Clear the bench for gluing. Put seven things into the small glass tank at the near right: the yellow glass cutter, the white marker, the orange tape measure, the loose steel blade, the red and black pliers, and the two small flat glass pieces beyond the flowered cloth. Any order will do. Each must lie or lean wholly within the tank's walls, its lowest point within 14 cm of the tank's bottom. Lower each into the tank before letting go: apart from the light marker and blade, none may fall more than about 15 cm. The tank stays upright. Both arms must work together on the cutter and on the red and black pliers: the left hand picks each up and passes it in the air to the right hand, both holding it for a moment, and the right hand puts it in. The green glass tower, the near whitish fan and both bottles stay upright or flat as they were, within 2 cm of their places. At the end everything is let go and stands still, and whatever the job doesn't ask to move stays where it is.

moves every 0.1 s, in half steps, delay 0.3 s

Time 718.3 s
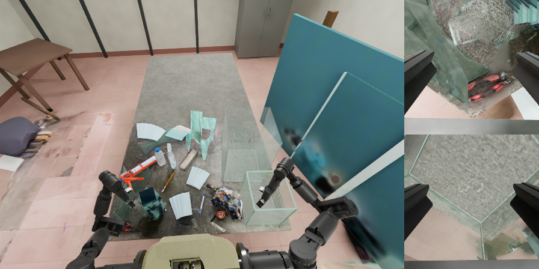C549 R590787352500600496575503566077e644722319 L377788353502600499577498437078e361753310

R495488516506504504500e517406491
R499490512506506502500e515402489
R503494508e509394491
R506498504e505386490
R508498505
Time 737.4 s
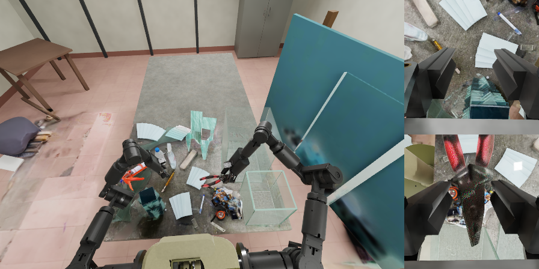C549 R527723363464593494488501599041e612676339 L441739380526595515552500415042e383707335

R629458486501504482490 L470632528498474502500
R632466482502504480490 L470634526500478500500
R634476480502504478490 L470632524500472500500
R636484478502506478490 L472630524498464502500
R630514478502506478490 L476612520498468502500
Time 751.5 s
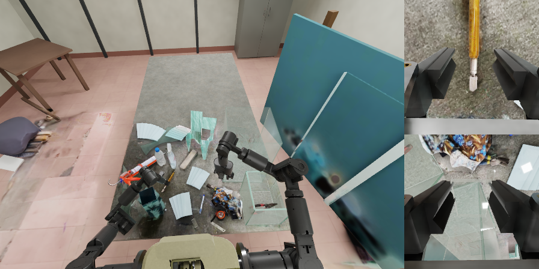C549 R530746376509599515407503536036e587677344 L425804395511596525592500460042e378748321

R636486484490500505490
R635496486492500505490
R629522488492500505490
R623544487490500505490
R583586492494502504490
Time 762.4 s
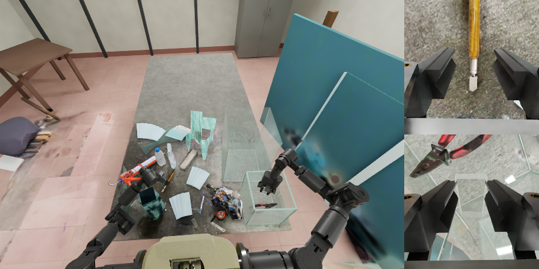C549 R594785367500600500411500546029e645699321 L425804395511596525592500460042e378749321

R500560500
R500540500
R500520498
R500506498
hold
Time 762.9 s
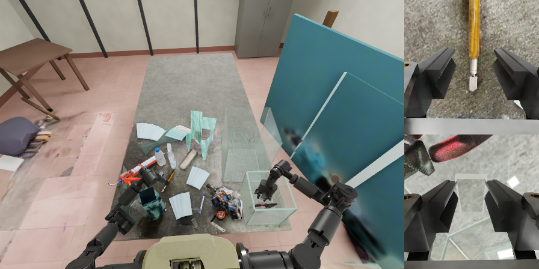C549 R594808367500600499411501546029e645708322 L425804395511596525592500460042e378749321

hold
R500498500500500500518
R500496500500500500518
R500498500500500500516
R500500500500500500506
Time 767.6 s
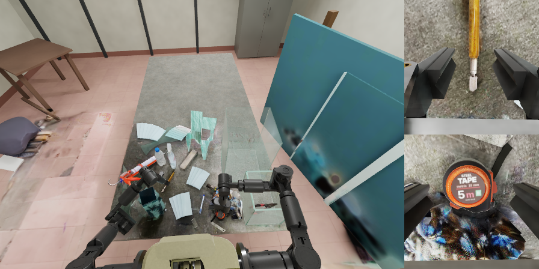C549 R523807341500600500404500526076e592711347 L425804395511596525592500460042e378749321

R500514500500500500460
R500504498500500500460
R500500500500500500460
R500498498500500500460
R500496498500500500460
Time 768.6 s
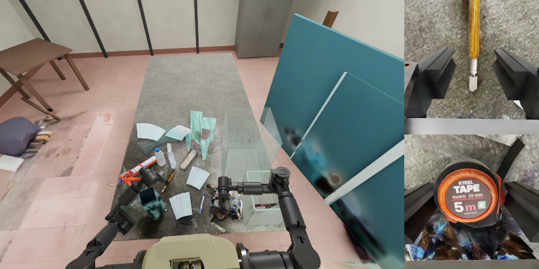C549 R523813340500600499403500526065e592714347 L425804395511596525592500460042e378749321

R500470500
R502442500
R513406509
R527382514
R535372519
R539372521500498500490
R541370521
R541370521
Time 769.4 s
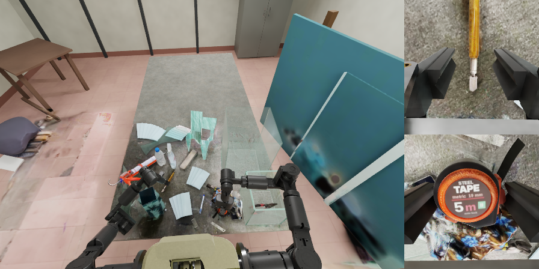C549 R527792341500600499403501526065e596702347 L425804395511596525592500460042e378749321

R543372521502498500490
R545374521
R550376524
R556380526
R570388531
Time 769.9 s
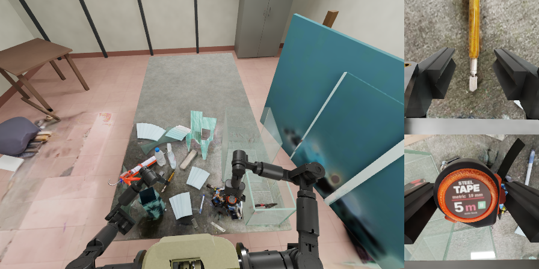C549 R538758347501600499403501524065e605684343 L425804395511596525592500460042e378749321

R578394536500498500490
R593416543
R605436548
R614478551500500500490
R616514553
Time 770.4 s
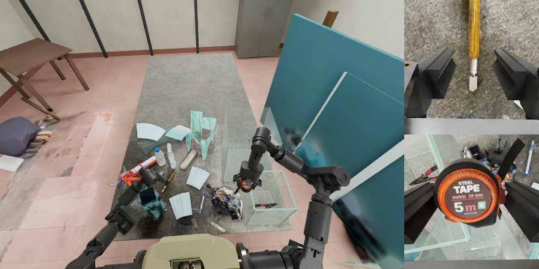C549 R555729355501600499402501522065e615672336 L425804395511596525592500460042e378749321

R595566541
R570602529
R545624517
R527630512
R514636505
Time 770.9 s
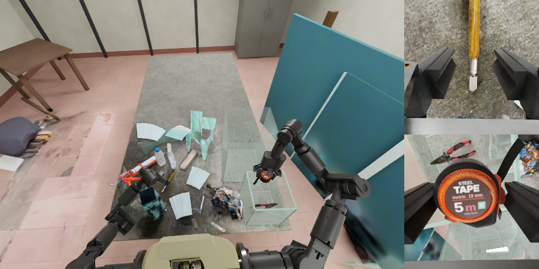C549 R582732367500600500402500521065e630676329 L425804395511596525592500460042e378749321

R506636500
R502636498
R502636498
R502634498
R500632498
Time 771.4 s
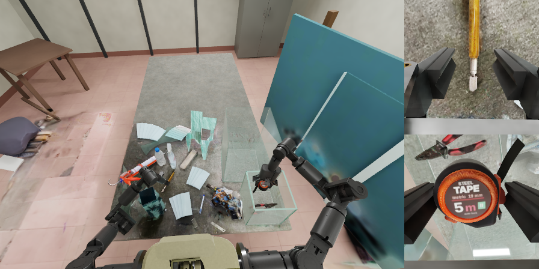C549 R587767369500600500402500521065e639691326 L425804395511596525592500460042e378749321

R500614498
R500594496
R500564498
R500544498
R500522500
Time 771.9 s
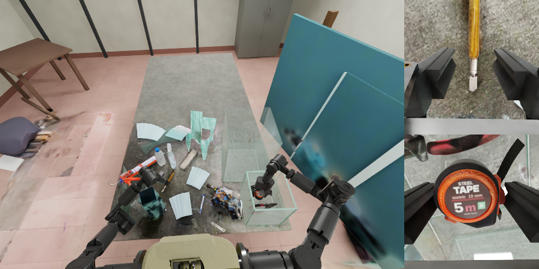C549 R587800369501600499402501521065e641704326 L425804395511596525592500460042e378749321

R500506500
hold
hold
R500498500500500500514
R500498500500500500514
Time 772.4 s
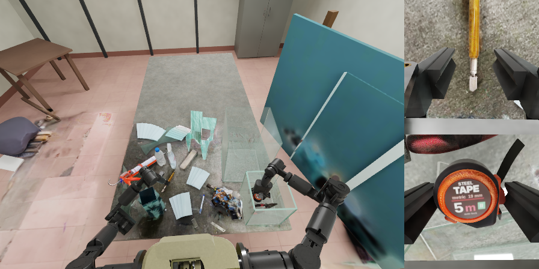C549 R588807368501600499402501522065e640708326 L425804395511596525592500460042e378749321

R500498500500500500514
R500500500500500500509
hold
hold
hold
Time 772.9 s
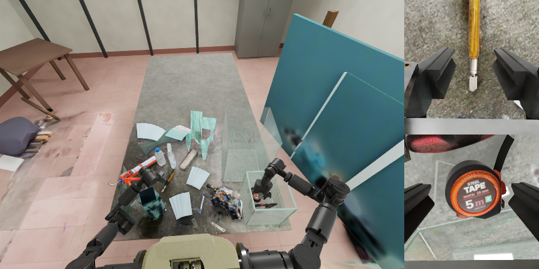C549 R588807369501600499402501522075e640708326 L425804395511596525592500460042e378749321

hold
R500470500
R500442500
R500404502
R500378502
R500366504
R500366502
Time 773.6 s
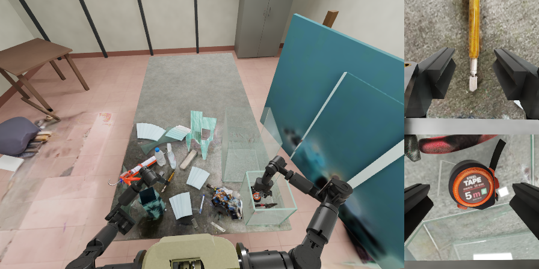C549 R587799369501600499402501521076e640704326 L425804395511596525592500460042e378749321

R498364500
R496364498
R486366493
R479368488
R456380475500492500483
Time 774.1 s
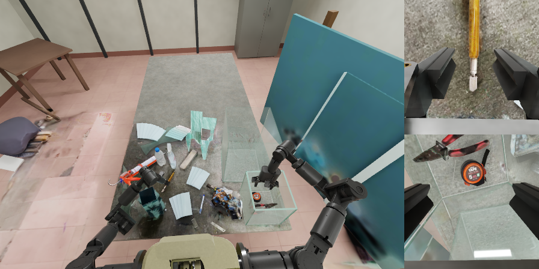C549 R587764369501600499402501522076e639690326 L425804395511596525592500460042e378749321

R437390461502486500483
R414430445502468500486
R399464434500452500500
R393504430498450500500
R393532432500452500500
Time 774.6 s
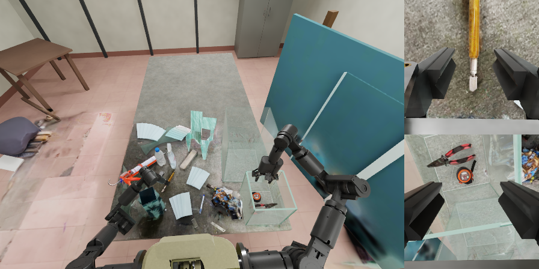C549 R576733362500600500401500513056e629676330 L425804395511596525592500460042e378749321

R403560436500454500500
R410578441500454500500
R422596448500458500500
R429606453500462500500
R439612459498466500500
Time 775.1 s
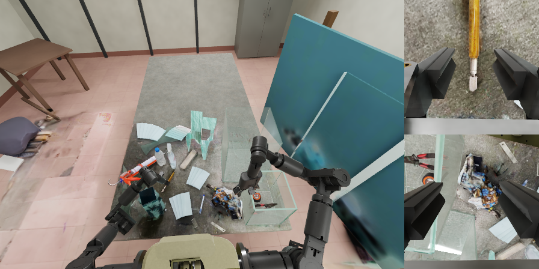C549 R549739345500600500405500470056e614676338 L425804395511596525592500460042e378749321

R445616462498468500500
R450622466500468500500
R454624466500466500500
R456622469500466500500
R456620469500466500500
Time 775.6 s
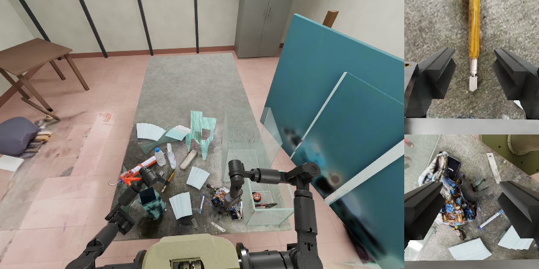C549 R533768335500600500420500441056e600690345 L425804395511596525592500460042e378749321

R462604473498470500500
R468588476498476500500
R477562482500484500500e470528498
R485542487500488500500e478514498
R492518495
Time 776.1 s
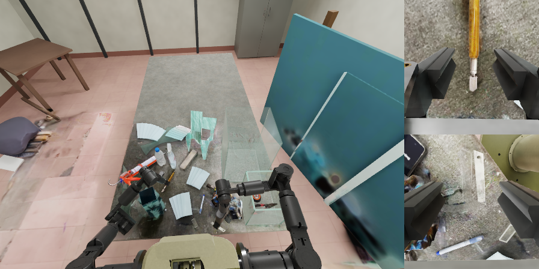C549 R522798327501600500441500419056e588707348 L425804395511596525592500460042e378749321

R496504498
hold
hold
R500522500
R500544498
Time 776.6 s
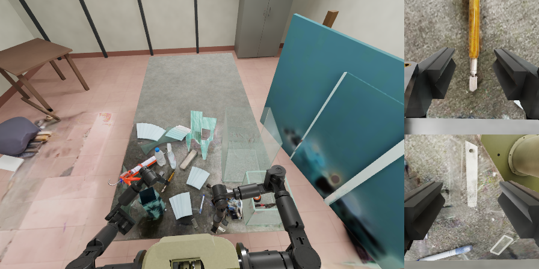C549 R519805325500600500447500415056e584711347 L425804395511596525592500460042e378749321

R500548496
R500544496
R500536498
R500530500
R500516500
R500504500
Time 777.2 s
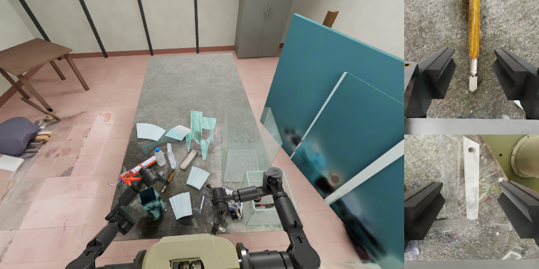C549 R519815325501600500447500415056e584716347 L425804395511596525592500460042e378749321

hold
hold
R500502500500498500460
R500500500500498500460
R500500500500500500461
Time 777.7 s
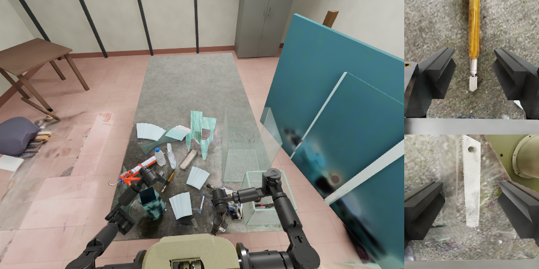C549 R519818325501600500447500415056e584718346 L425804395511596525592500460042e378749321

R500500500500500500480
R502502498500500500494
R500500500500500500494
R502496500500500500494
hold
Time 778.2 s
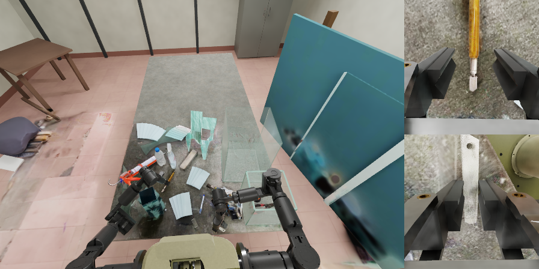C549 R518817325500600500448500415015e584718346 L425804395511596525592500460042e378749321

hold
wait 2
R500472502
R500444500
R512410507500506500490
R527388512500510500490
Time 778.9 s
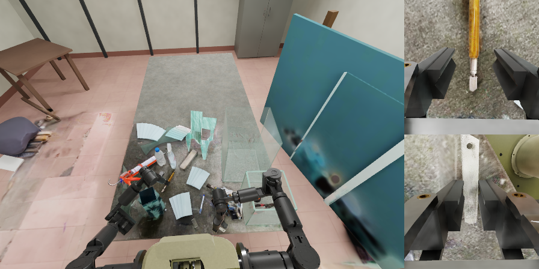C549 R519816325500600500447500415015e585716346 L425804395511596525592500460042e378749321

R537378519502514500490
R541378519502516500490
R543378519500516500490
R545378519500518500490
R547380522500516500490e554414478
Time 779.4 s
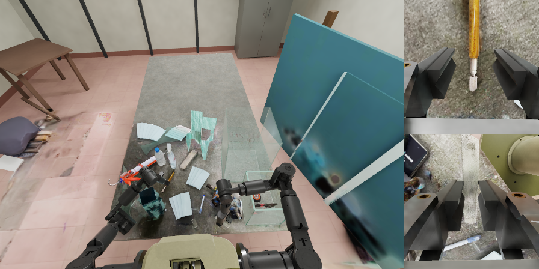C549 R525790327500600500440500420015e591701347 L425804395511596525592500460042e378749321

R550380522500514500490e554416472
R556384524502518500490
R564388527502518500490
R574398532500520500490
R584406534500522500490
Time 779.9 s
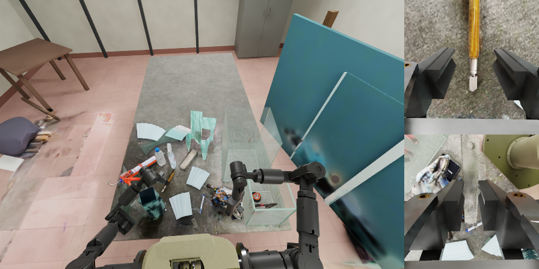C549 R538759332501600499429500429015e605681343 L425804395511596525592500460042e378749321

R599430540500524500490
R609450544500526500490
R611496544500528500490
R609532542500528500490
R586576533500516500490
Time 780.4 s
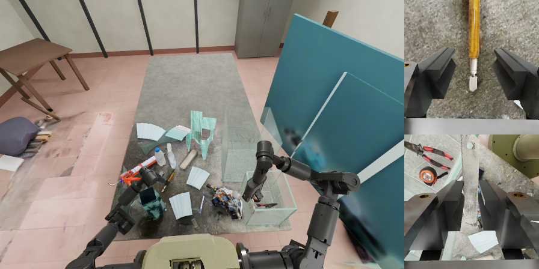C549 R560736341501600499417500444015e623673332 L425804395511596525592500460042e378749321

R562606525
R537622513
R524628506
R510630503
R506632500
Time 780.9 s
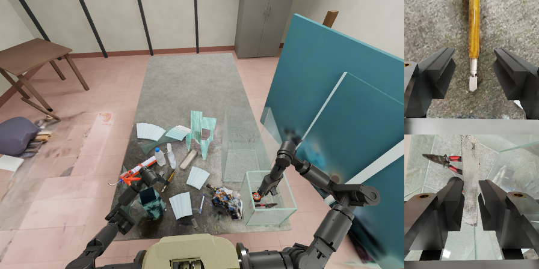C549 R582752350501600500410500457015e641683323 L425804395511596525592500460042e378749321

R502630498
R500626496
R500606496
R500586498
R500560500
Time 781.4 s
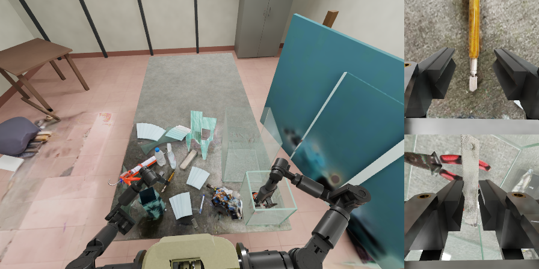C549 R584785351501600500409500458015e646697321 L425804395511596525592500460042e378749321

R500542498
R500520498
R498506500e500490502
Re500488502
hold
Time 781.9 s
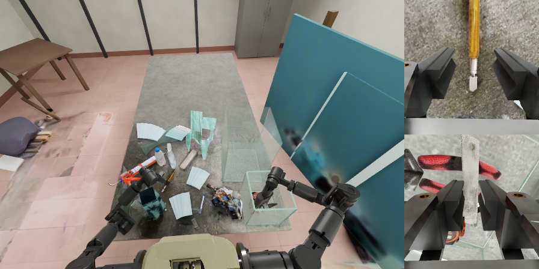C549 R584803350501600499409500458015e646704321 L425804395511596525592500460042e378749321

hold
hold
R500498500500500500518
R500496500500500500518
R500498500500500500517
R500498500500500500507
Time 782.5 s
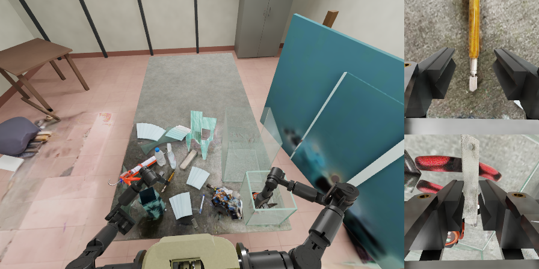C549 R584804350501600499410500457015e645703321 L425804395511596525592500460042e378749321

hold
hold
hold
R500470500
R500442500
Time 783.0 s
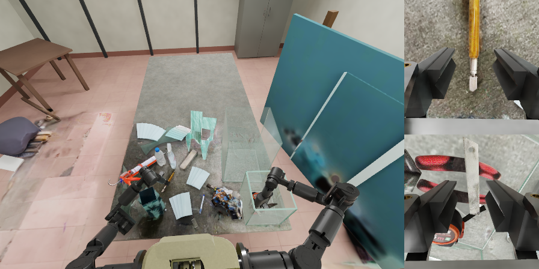C549 R584803350501600499410500457031e645702321 L425804395511596525592500460042e378749321

R500404502
R500376502
R500364504
R500364502
R496364502
R490364501
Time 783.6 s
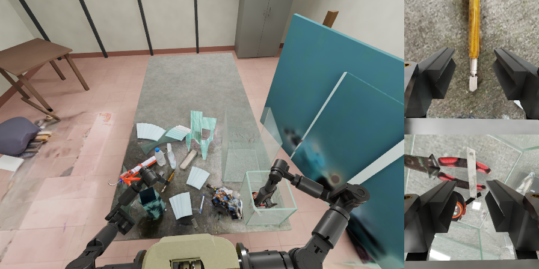C549 R584781350501600499410500457031e645694321 L425804395511596525592500460042e378749321

R474366504
R460370505
R427392509502506500500
R403412511500514500500
R383450513500518500500
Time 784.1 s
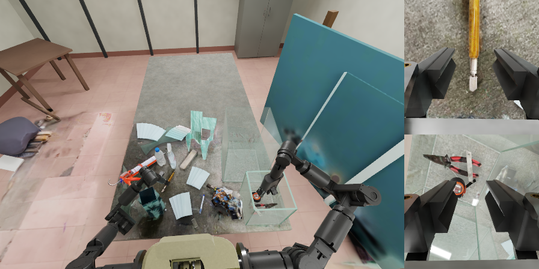C549 R580746351501600499409500458031e639680323 L425804395511596525592500460042e378749321

R373482514500520500500
R369514514500520500500
R371536512500520500500
R379560511500520500500
R389576512500520500500
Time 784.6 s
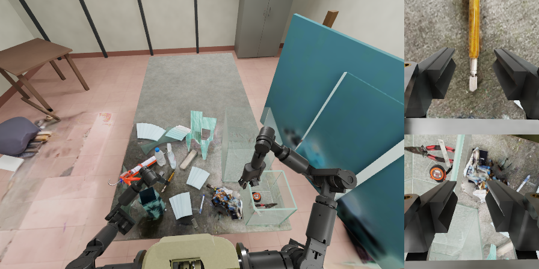C549 R552731354500600500404500473031e614669335 L425804395511596525592500460042e378749321

R401592509500518500500
R409602507500518498500
R421610506500516498500
R427616507500514500500
R435620505498514500500
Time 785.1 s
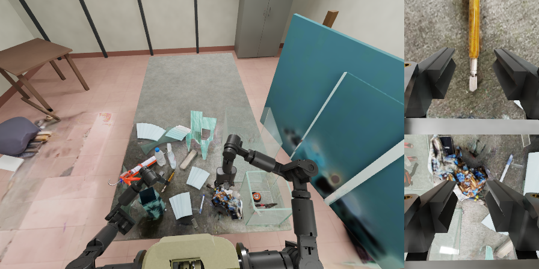C549 R523749358500600500400500493031e590675343 L425804395511596525592500460042e378749321

R439622505498516500500
R440620503500516500500
R442620504500516500500
R450604502500514500500
R456588501500512500500
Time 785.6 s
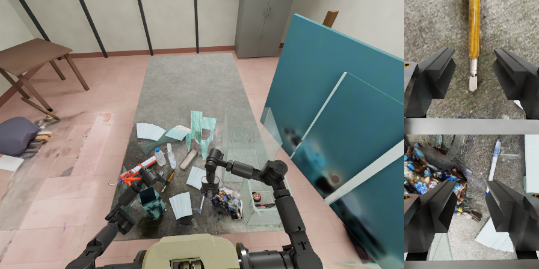C549 R505780360500600500400500508031e573692346 L425804395511596525592500460042e378749321

R470560500500508500500
R480540498500506500500
R490520501
R496504502
hold
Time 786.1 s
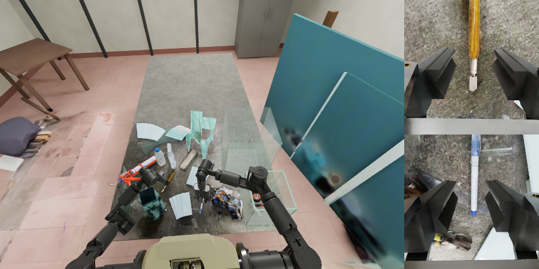C549 R494803361500600500402500519031e561706344 L425804395511596525592500460042e378749321

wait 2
R498520496
R498542494
R498548494
R498546496
R498538498
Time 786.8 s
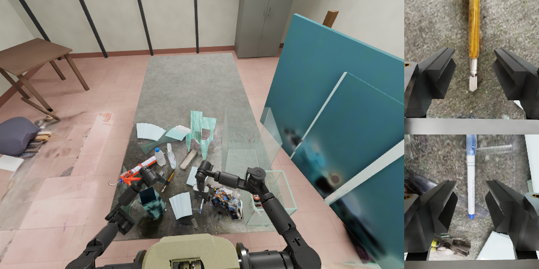C549 R493807361500600500402500520031e559708343 L425804395511596525592500460042e378749321

R500530498
R500516500500500500470
R500504500498500500470e500514498
R498500500500500500479e502510498
R500502498500500500492
